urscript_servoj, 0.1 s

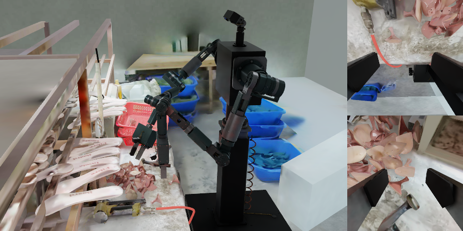R joints -39 107 28 -52 21 63 37, 540 125 71, 47 30 -83, 44 -90 -7, 59. L joints -108 -88 103 -115 -8 133 -17, 421 416 134, -1 1 -100, -1 -100 -1, 80. Camera 516 1775 882, -10 -93 -34, -99 10 0
servoj([-0.6815, 1.8667, 0.4851, -0.9101, 0.3690, 1.0909, 0.6431]) # right
rq_move(67) # right
servoj([-1.8861, -1.5351, 1.8050, -2.0115, -0.1358, 2.3167, -0.2922]) # left
rq_move(0) # left

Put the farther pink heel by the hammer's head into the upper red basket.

servoj([-0.6866, 1.8769, 0.4848, -0.8757, 0.3683, 1.0659, 0.6312]) # right
rq_move(66) # right
